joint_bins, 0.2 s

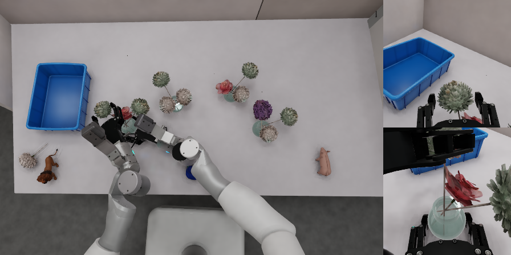R joints 43 -5 -67 -44 33 2 17, 535 190 21, 44 83 -34, 89 -46 0, 60. L joints -5 12 20 -97 -32 4 57, 556 249 119, 86 44 -25, 50 -83 25, 66. Camera 295 -15 895, 25 -1 -97, -4 -100 0

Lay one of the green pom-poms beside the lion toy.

128 128 128 128 128 128 128 164 126 128 128 132 128 127 126 234
